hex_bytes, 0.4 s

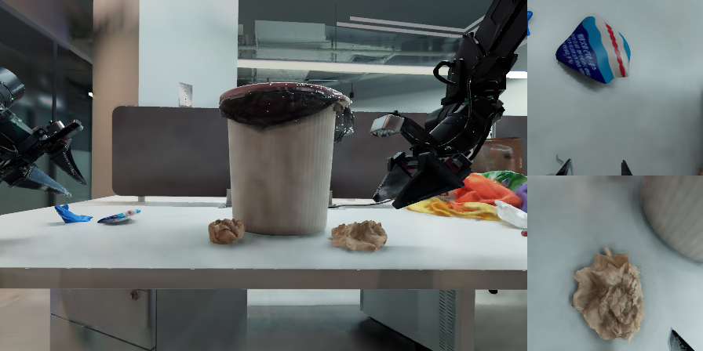R 196 37 432, -69 72 6, 9 1 100, 87. L -339 29 499, 43 68 59, 79 -60 11, 29. Camera 112, 0 1 100, 100 -2 0

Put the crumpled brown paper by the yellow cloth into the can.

80080080080080080000265E98D875856838997A9B
